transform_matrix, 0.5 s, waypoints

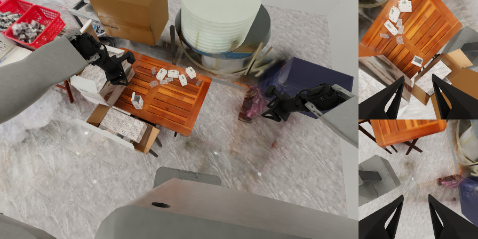R 481 -280 273, 16 31 -94, 88 -47 0, 55. L 519 387 315, 14 -23 -96, -86 -51 0, 59. Base. Head 9 69. Camera 150 70 873, 35 6 -93, 16 -99 0
right matrix: 0.445 0.880 0.165 0.481 0.824 -0.474 0.310 -0.280 0.351 -0.002 -0.936 0.273; gripper: 0.055
left matrix: 0.490 -0.861 0.139 0.519 -0.830 -0.509 -0.226 0.387 0.265 -0.004 -0.964 0.315; gripper: 0.059
base: 0.000 0.000 0.000
head: 0.155 1.207

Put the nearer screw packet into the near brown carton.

right matrix: 0.446 0.880 0.165 0.481 0.824 -0.476 0.309 -0.280 0.350 -0.001 -0.937 0.273; gripper: 0.056
left matrix: 0.491 -0.860 0.140 0.519 -0.830 -0.510 -0.225 0.387 0.265 -0.006 -0.964 0.316; gripper: 0.060
base: 0.021 -0.001 0.000
head: 0.155 1.209
